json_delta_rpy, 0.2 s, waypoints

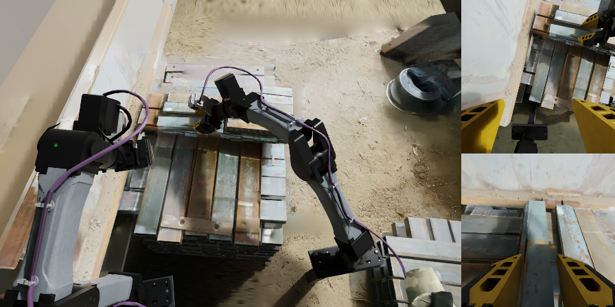R 510 72 99, 24 78 -57, 97 -23 9, 46. L 278 254 294, 45 2 -89, 1 -100 -1, 92. Camera -96 56 889, 50 -8 -86, -17 -99 0

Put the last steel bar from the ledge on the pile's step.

{"right": {"position": {"x": -2.8, "y": 1.5, "z": 0.3}, "rotation": {"roll": -0.7, "pitch": 0.3, "yaw": 0.0}, "grip": 0.48}, "left": {"position": {"x": 0.1, "y": 0.2, "z": 0.1}, "rotation": {"roll": 0.1, "pitch": 0.1, "yaw": 0.1}, "grip": 1.00}}
